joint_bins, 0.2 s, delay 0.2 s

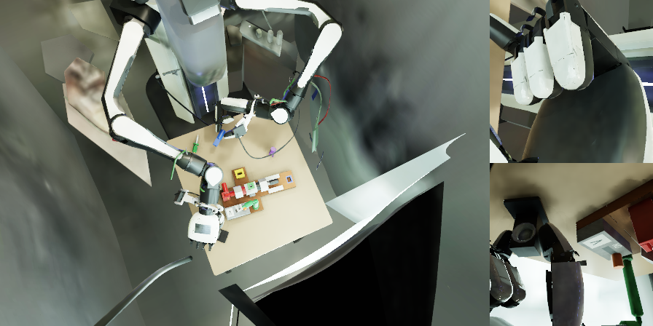R joints -22 -88 87 -74 -70 47, 569 -158 26, 45 48 -75, -75 66 -3, 24, tips 43 98 65, 46 48 71, 22 75 5, 35 74 -9, 46 75 -28. L joints 40 -70 60 99 -67 74, 257 -16 51, 15 -35 -93, -85 -53 6, 17, tips 39 -95 71, 39 -51 72, 22 -73 14, 36 -74 -2, 51 -73 -16. Camera 766 -135 1452, -26 10 -96, 37 93 0

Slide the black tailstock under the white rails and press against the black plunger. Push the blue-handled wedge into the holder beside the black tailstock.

143 136 116 133 120 115 30 128 128 128 128 128 128 128 128 128 128 128 128 128 128 128 136 139 125 105 128 134 0 128 128 128 128 128 128 128 128 128 128 128 128 128 128 128
